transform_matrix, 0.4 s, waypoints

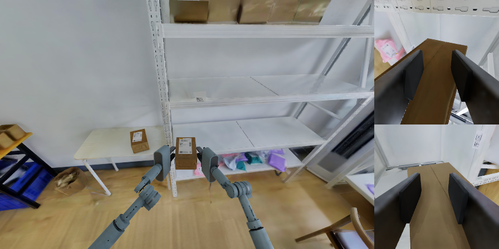R 680 -76 287, 89 35 -28, -30 -1 -95, 37. L 677 73 292, 88 -31 -37, 39 0 92, 38. Base. Camera 168 -1 883, 80 -1 -61, 0 -100 1
right matrix: 0.335 -0.297 0.894 0.680 -0.938 -0.013 0.347 -0.076 -0.092 -0.955 -0.283 0.287; gripper: 0.037
left matrix: 0.286 0.389 0.876 0.677 0.950 0.005 -0.313 0.073 -0.126 0.921 -0.368 0.292; gripper: 0.038
base: 0.000 0.000 0.000

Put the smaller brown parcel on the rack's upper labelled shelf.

right matrix: 0.335 -0.296 0.894 0.681 -0.938 -0.013 0.347 -0.078 -0.091 -0.955 -0.282 0.311; gripper: 0.036
left matrix: 0.286 0.388 0.876 0.677 0.950 0.002 -0.312 0.070 -0.123 0.922 -0.368 0.316; gripper: 0.036
base: 0.000 0.000 0.001
